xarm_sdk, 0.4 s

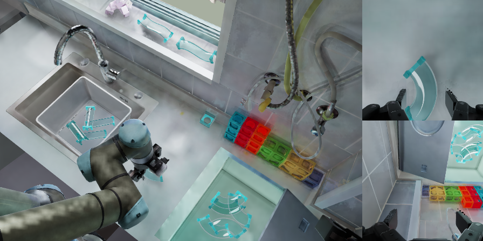R 377 -285 628, 48 -3 -87, 1 100 -3, 88. L 342 216 242, 0 -1 -100, -100 8 -1, 61. Camera 166 -47 1156, 39 27 -88, 56 -83 0
right.set_servo_cartesian([376.7, -285.4, 628.4, -177.8, 29.0, -179.2])
right.set_gripper_position(850)
left.set_servo_cartesian([342.2, 215.8, 241.9, -179.7, -0.3, -94.6])
left.set_gripper_position(595)

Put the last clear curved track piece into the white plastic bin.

left.set_servo_cartesian([342.1, 216.0, 237.1, -179.6, -0.2, -94.5])
